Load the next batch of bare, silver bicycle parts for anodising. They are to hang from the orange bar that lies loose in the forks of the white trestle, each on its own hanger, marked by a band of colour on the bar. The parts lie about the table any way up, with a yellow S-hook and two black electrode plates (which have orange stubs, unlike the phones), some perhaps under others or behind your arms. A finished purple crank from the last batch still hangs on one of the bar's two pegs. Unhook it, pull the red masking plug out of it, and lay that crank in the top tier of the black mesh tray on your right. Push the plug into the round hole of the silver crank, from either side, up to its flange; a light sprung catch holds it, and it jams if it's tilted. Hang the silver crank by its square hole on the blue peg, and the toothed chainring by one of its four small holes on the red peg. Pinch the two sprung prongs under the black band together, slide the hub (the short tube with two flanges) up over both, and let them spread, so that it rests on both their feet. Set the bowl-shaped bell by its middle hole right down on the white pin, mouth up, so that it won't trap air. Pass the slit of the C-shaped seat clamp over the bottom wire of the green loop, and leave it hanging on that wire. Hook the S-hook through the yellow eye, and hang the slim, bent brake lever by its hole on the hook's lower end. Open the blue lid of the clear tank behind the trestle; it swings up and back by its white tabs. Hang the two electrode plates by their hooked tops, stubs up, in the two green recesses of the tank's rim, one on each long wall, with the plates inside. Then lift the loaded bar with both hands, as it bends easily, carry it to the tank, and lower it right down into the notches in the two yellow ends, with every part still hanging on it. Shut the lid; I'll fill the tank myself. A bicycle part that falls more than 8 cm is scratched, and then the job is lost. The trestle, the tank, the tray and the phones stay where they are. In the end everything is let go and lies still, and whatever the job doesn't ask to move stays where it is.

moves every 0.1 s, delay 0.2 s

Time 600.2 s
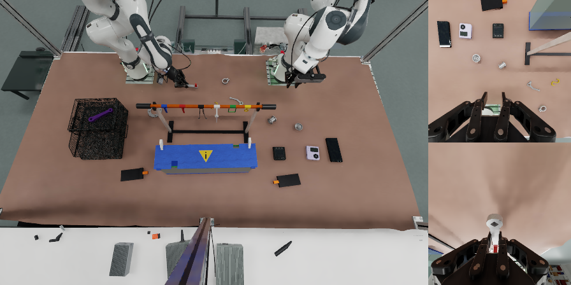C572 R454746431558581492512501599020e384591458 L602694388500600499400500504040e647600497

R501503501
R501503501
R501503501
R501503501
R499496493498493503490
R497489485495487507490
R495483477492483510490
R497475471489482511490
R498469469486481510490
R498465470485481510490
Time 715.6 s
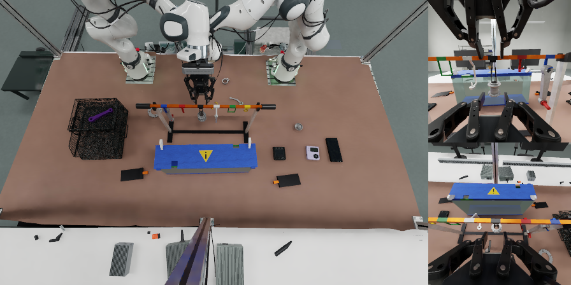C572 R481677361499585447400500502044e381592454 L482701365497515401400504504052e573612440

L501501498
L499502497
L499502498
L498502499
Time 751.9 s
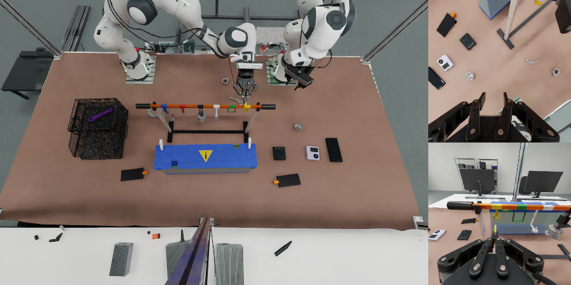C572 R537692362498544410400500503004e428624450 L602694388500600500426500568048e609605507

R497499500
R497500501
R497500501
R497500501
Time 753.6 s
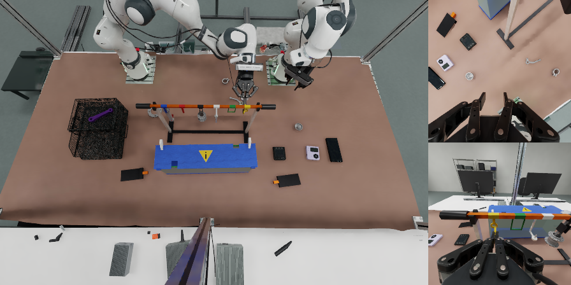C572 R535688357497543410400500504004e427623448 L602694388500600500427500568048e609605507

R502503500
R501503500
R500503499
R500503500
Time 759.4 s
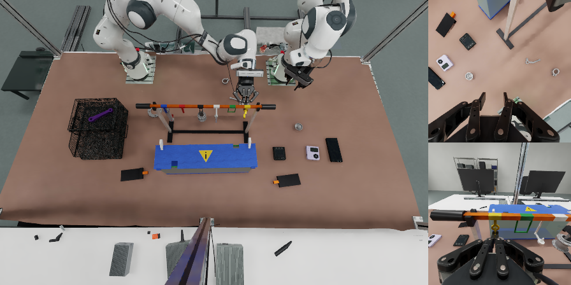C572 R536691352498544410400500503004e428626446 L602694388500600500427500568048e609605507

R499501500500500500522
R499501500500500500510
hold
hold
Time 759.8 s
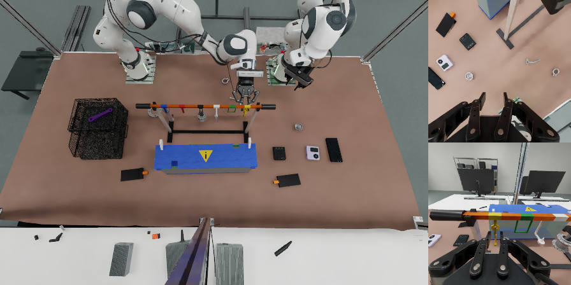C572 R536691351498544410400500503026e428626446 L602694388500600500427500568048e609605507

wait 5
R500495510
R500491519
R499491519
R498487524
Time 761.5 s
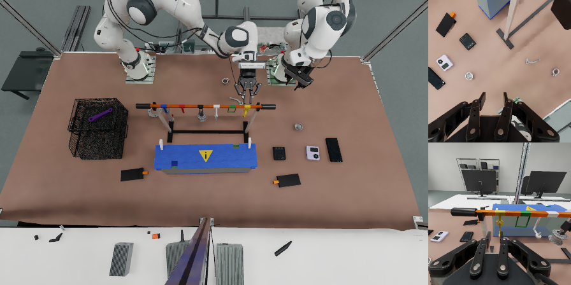C572 R539687360500544410400500501026e428624450 L602694388500600500427500568048e609605507

R488490516
R488491513
R488492511
R488493509
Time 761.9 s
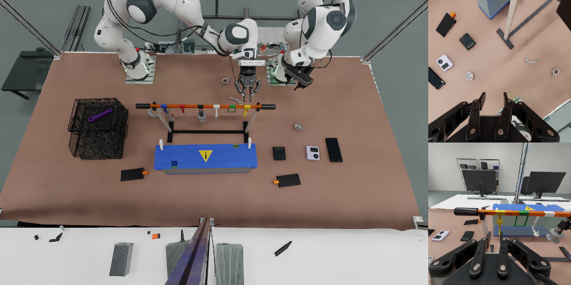C572 R539686363500544410400500501026e428623451 L602694388500600500427500568048e609605507

R488493508
R490494508
R493495506
R496498503
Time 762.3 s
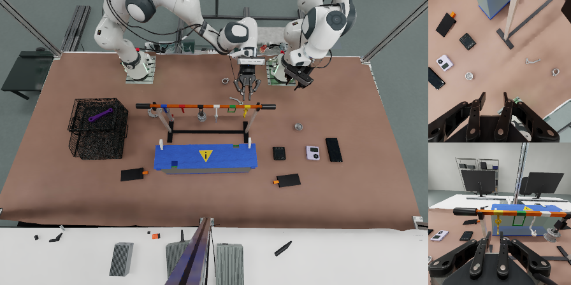C572 R537685364498544410400499502026e427621451 L602694388500600500427500568048e609605507

hold
R500502499
R502502498
R503501498
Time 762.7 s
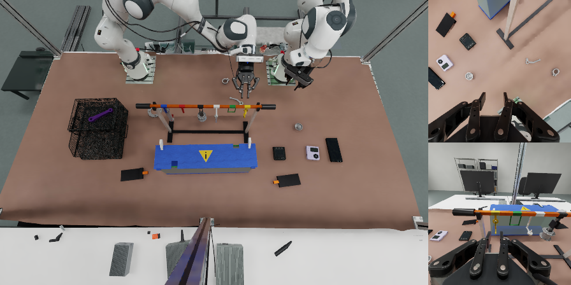C572 R536684365497544410400499503026e426619452 L602694388500600500427500568048e609605507

R503500498
R503500498
R503500498
R503500498
R503500498
R503500498
R489507500503502498500
R476513502506504497500
R463519504509506496500
R453521506510507496500
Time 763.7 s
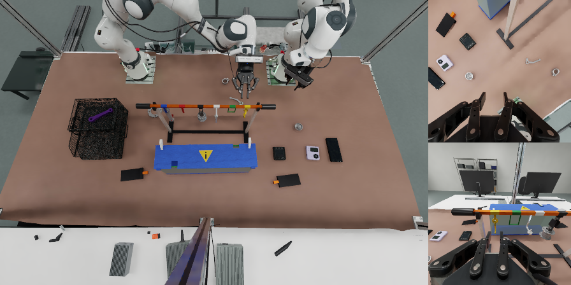C572 R534686365496546411400501505026e425619452 L602694388500600500427500568048e609605507

R448520508511506495500
R446518510512506495500
R445519512512505494500
R444519513512505494500
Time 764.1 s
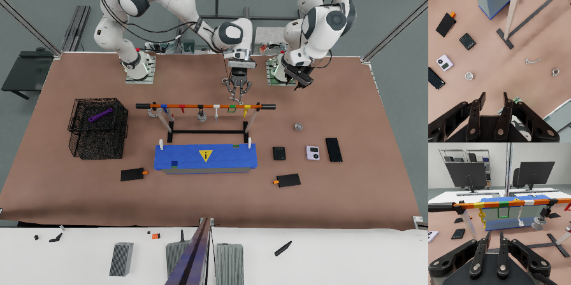C572 R523693366491554416401504514026e421614451 L602694388500600500427500568048e609605507

R445519513512505494500
R444520514512506495500
R445520514512506495500
R446519514512506494500
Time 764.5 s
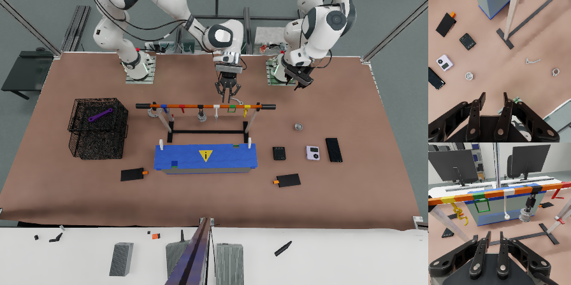C572 R509699368488563423403508522026e413607451 L602694388500600500427500568048e609605507

R447519513512505494500
R446519513512506494500
R446518513511506494500
R447518514511506494511
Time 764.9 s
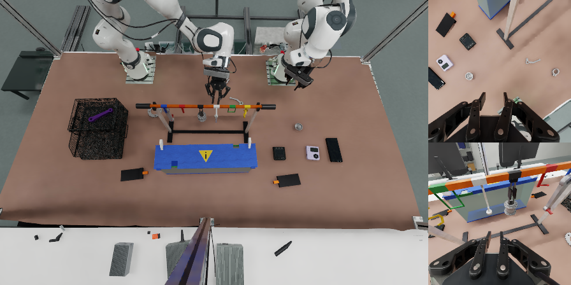C572 R496706370486572432405509530026e406602451 L602694388500600500427500568048e609605507

R447518515511506493511
R448517515511506493511
R447517515511506493513
R447516515511506494513
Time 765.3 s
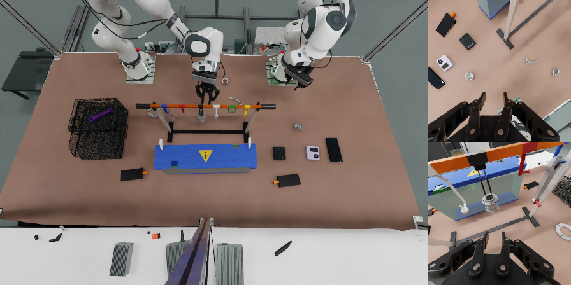C572 R482712373485579440408511538037e398598451 L602694388500600500427500568048e609605507

R448516515511506494512
R449516515511506494500
R449516515511505494500
R450515515511505494500
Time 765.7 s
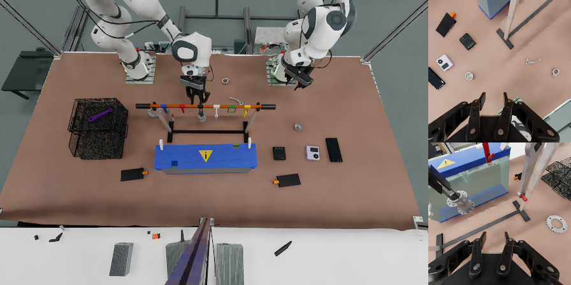C572 R469719375484585450412511547050e391595452 L602694388500600500427500568048e609605507

R449515515512504494500
R450514515512504494500
R450514514511504494500
R450514514511504493500
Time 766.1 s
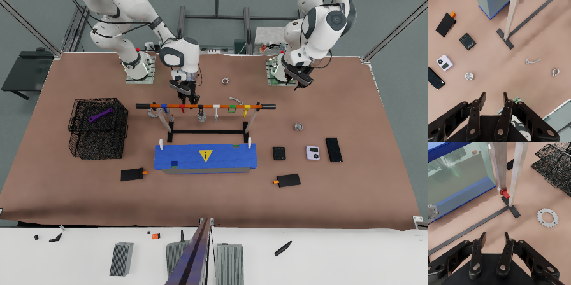C572 R455725378485591461417510555050e386593452 L602694388500600500427500568048e609605507

R451514515511504493500
R451514515510504493500
R452513515510504494500
R452513515510504493500
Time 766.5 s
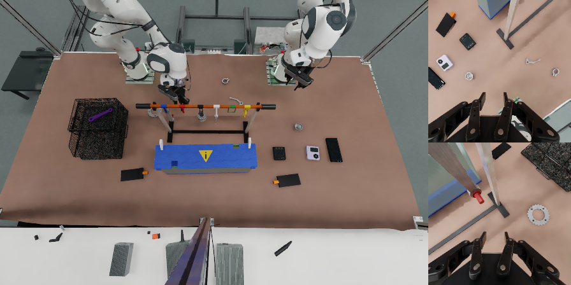C572 R442732380488595473422508563050e380592453 L602694388500600500427500568048e609605507

R453513515510504493500
R453513514510504493500
R454513514510504493500
R457511514509504493500
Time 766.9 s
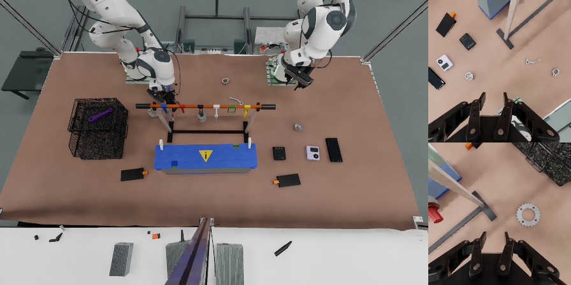C572 R428738382491598484428504569050e377591452 L602694388500600500427500568048e609605507

R468506512506502495500
R474504511504502495500
R479502510504501495500
R480502510504501495500
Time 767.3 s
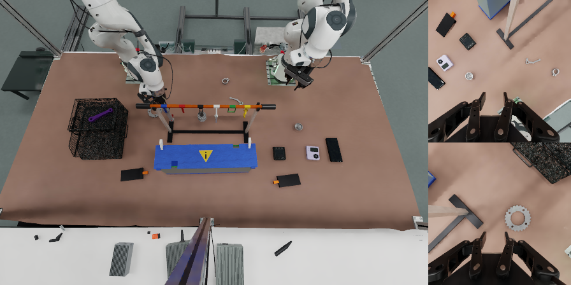C572 R417743384494600493432501574050e374591451 L602694388500600500427500568048e609605507

R481501508503500495500
R484500507502500496500
R487499507502499496500
R489499507501499496500
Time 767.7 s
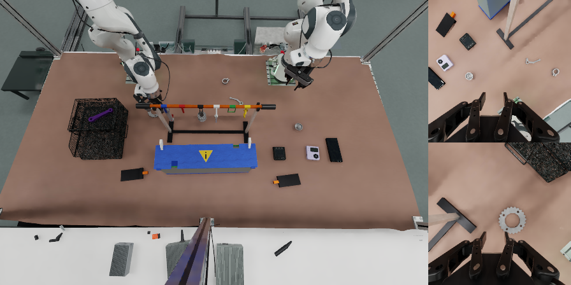C572 R411745386496600497435499576050e374591451 L602694388500600500427500568048e609605507

R490499506501499496500
R489499506501499497500
R489499506501499497500
R492498505501499497500
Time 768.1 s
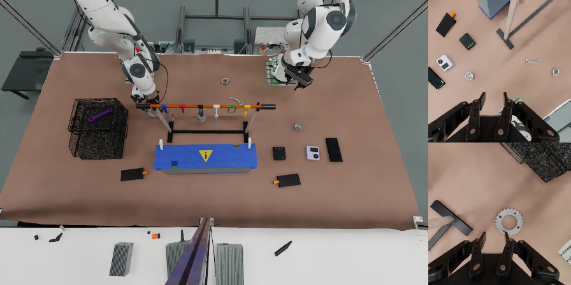C572 R409746387497600500436499577050e373591451 L602694388500600500427500568048e609605507

R495497504500498497500
R497497504500498498500
R498496504499498498500
R498496504499498498500
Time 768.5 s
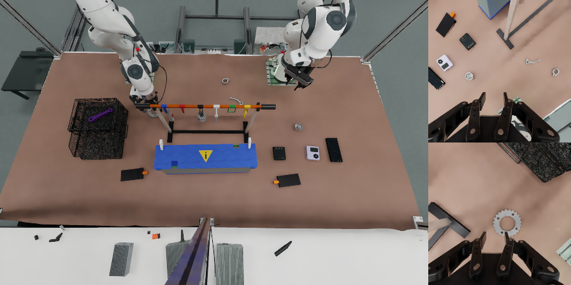C572 R407747387498600501437498577050e373591450 L602694388500600500427500568048e609605507

R498496504499498498500
R498496504499498498500
R499496503
R500496503
R501496502
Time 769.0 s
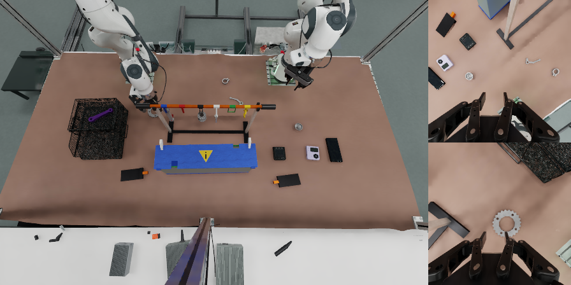C572 R407747387499600500435499576050e372591451 L602694388500600500427500568048e609605507

R501498501
hold
hold
hold
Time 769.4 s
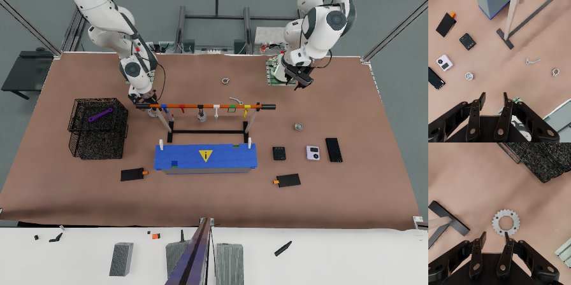C572 R407745388500600500435501576050e370590452 L602694388500600500427500568048e609605507

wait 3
R500502499
R500502499
R500502499
R497512496
R494520493
R493526491
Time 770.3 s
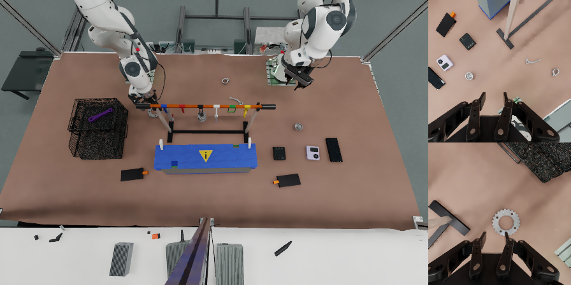C572 R407746388501600500435501576050e371591452 L602694388500600500427500568048e609605507

R492529490500500501494
R494528491500500501494
R497524491500499502494
R499519491
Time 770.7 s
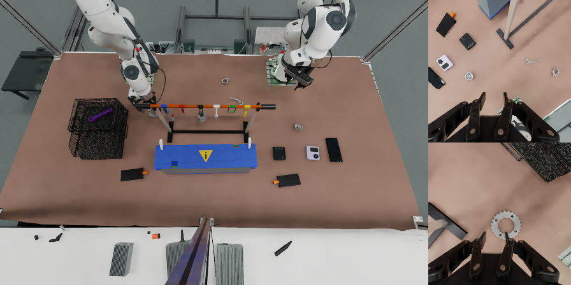C572 R405751388502600500436501577044e375592448 L602694388500600500427500568048e609605507

R501516491499499501491
R502514492499500501491
R501514493499500501492
R501514493
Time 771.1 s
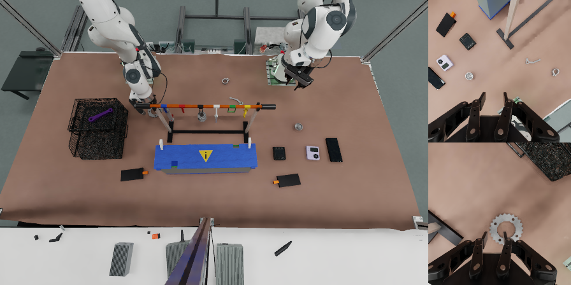C572 R404755387501600500435501576035e379594444 L602694388500600500427500568048e609605507

R501512493
R501510493
R501508493
R501506493
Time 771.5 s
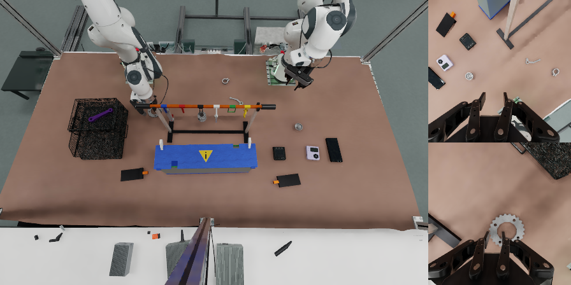C572 R404758387501600500436501577035e381595442 L602694388500600500427500568048e609605507

R501505493
R501504494
R501504495
R500504496
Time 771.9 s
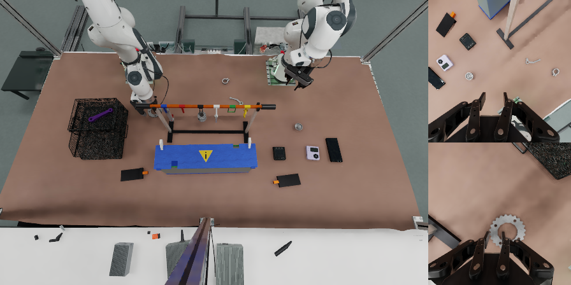C572 R404758386501600500436501576035e382596441 L602694388500600500427500568048e609605507

R500503498
hold
hold
R501498501
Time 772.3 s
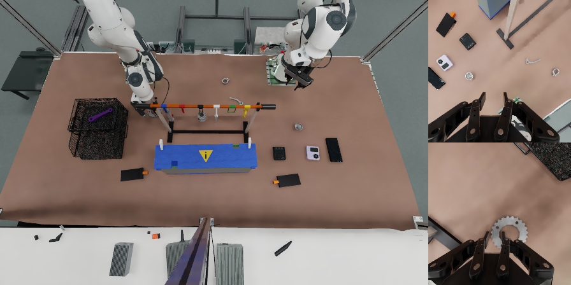C572 R404760385500600500435500576035e383596440 L602694388500600500427500568048e609605507

R501498501
R501498501
R501498501
R501498501
R501498501
R501498501
R501498501
R501499501
R501501501
R501503501
R500504501
R498504501
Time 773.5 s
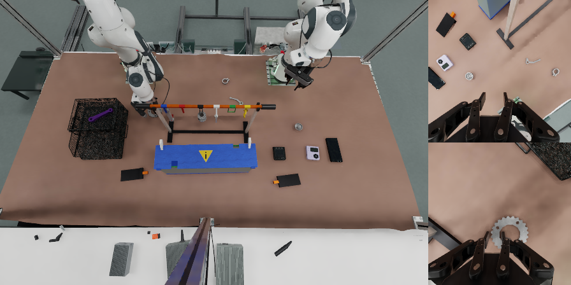C572 R405760385500600499436501576035e384596440 L602694388500600500427500568048e609605507

R497504500
R496504500
R496504500
R496504500
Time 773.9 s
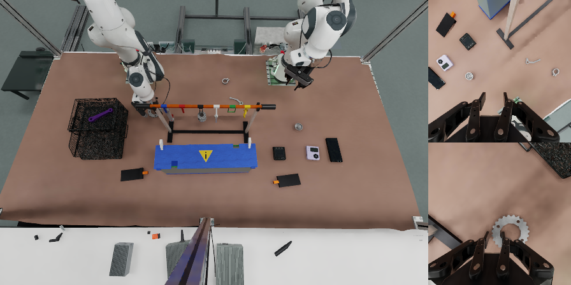C572 R405760385501600499435501576035e384597440 L602694388500600500427500568048e609605507

R496504500
R496504500
R497504500
R498503500
R498503500
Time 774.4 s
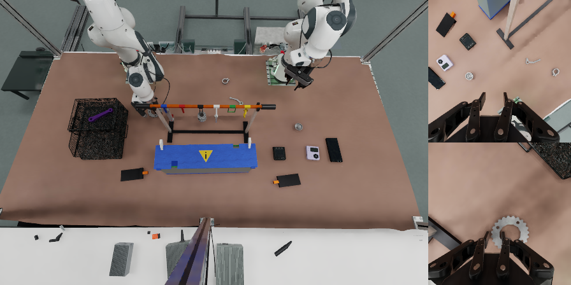C572 R405760385501600499435501576035e384597439 L602694388500600500427500568048e609605507

R498503500
R498503500
R498503500
R498503500
R498503500
R498503500
R498503500
R498503500
R498501500
R498499500
R498499501
R498499501
R498499501501500500465
R498499501501500500465
R498499501501500500465
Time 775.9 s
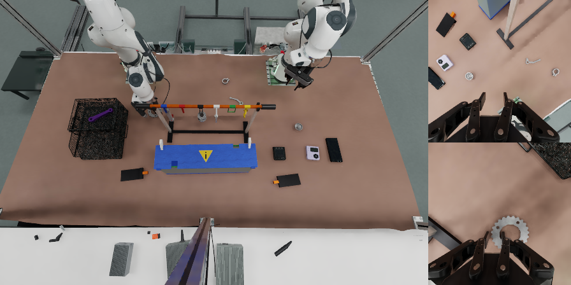C572 R405760385501600499435501576035e384597439 L602694388500600500427500568048e609605507

R499500501501500501476
R499500502501500501476
R499500502501500501476
hold
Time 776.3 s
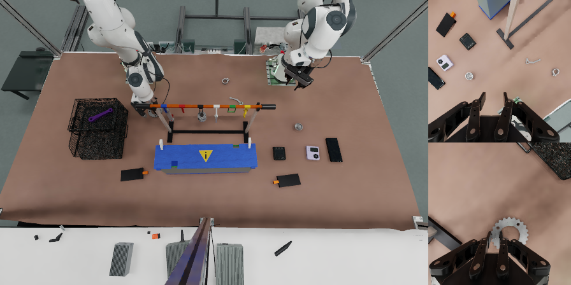C572 R404760385501600499435501576024e384597439 L602694388500600500427500568048e609605507

hold
hold
hold
hold
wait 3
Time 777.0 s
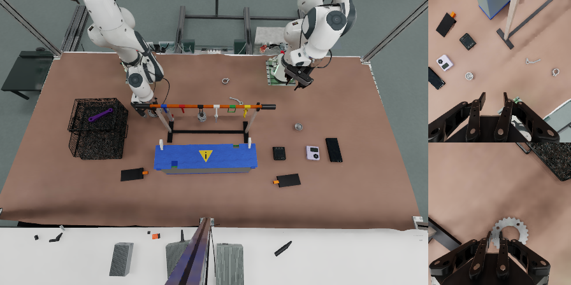C572 R404760385500600500435500576024e384597439 L602694388500600500427500568048e609605507

R501493501
R501485501
R501470501
R503455500
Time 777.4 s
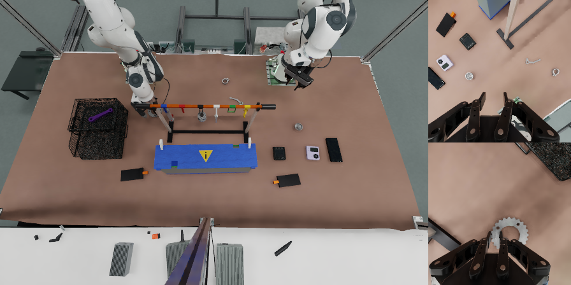C572 R404760385499600501435498576024e383596441 L602694388500600500427500568048e609605507

R507457498498500496490
R510464498497500495490
R509476500497500495490
R507486502498500496490
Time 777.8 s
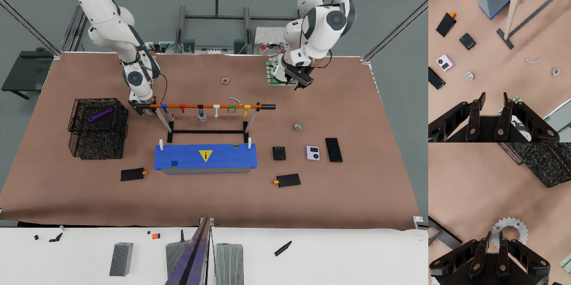C572 R403752385497600502435496576024e378593445 L602694388500600500427500568048e609605507

R506490502498500496490
R506491500498500497490
R507491499498500497490
R506492499498500497490
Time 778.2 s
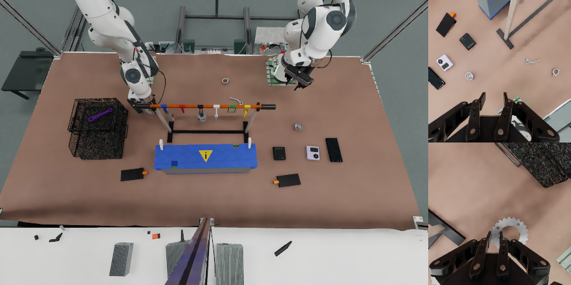C572 R403751385498600502435497576024e375592447 L602694388500600500427500568048e609605507

R504494500
R502497500
hold
hold
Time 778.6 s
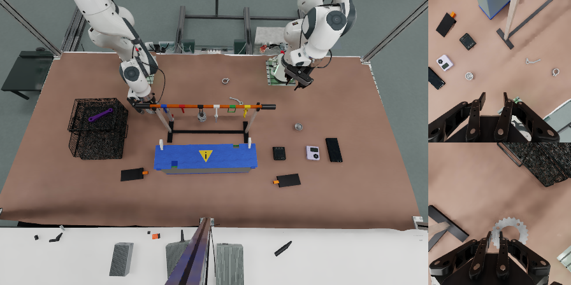C572 R404748386500600500435500576024e373591449 L602694388500600500427500568048e609605507

R500503498
R500503498
R499503499
R499503499
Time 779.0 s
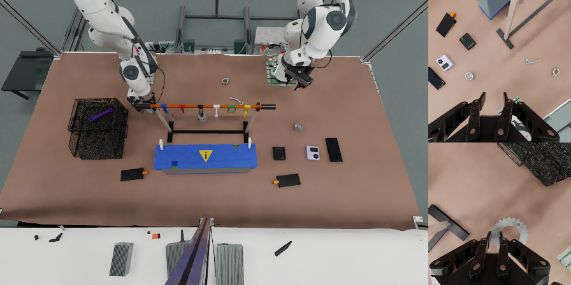C572 R405748386501600500435501576024e373591450 L602694388500600500427500568048e609605507

R499503499
R499502499
R499502499
R509495496496495504490
R518488494492489508490
R527481492488485511490
R533475491487483512490
R534471490486482512490
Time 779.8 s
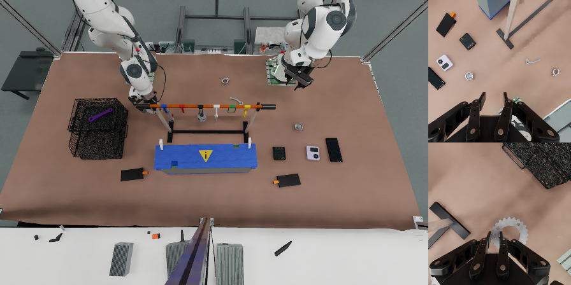C572 R408747385495600494429501570024e373591450 L602694388500600500427500568048e609605507

R532467489486482513490
R530465488485482514490
R528464487484482514490
R528464486484482514490
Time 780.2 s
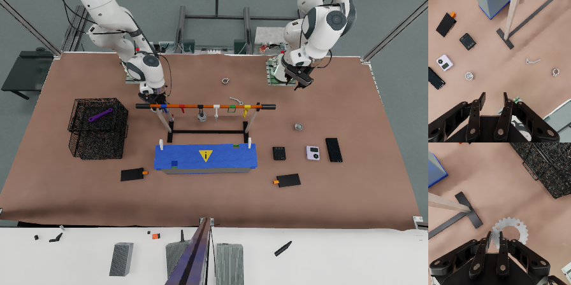C572 R419741383487597480417500555024e374591452 L602694388500600500427500568048e609605507

R527464485483483514490
R527464484483483514490
R528464483482482514490
R529464483482482514490
